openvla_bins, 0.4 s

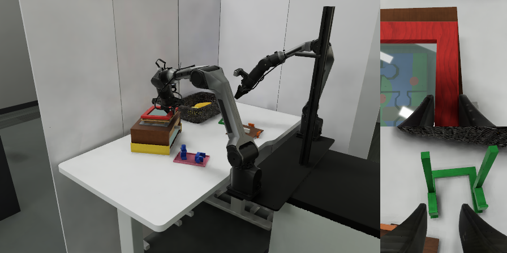R 245 -157 1608, -50 65 57, 49 -34 81, 28. L -84 -69 1413, 15 54 83, 97 6 -21, 19. Camera 636, 1 -92 -38

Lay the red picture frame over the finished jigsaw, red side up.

128 128 128 128 128 128 71 126 130 127 128 127 127 14
